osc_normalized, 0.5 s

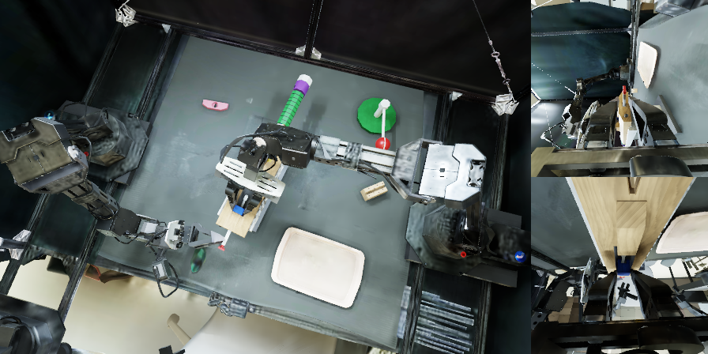R -91 53 144, -51 12 -85, -17 -98 -3, 23. L -171 78 119, 8 -100 0, 0 0 -100, 17. Camera -204 -40 936, 24 7 -97, 26 -97 0

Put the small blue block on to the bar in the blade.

[0.000, 0.000, 0.000, 0.000, 0.000, 0.000, 1.00, -0.102, 0.010, 0.002, 0.000, 0.000, 0.000, 0.44]
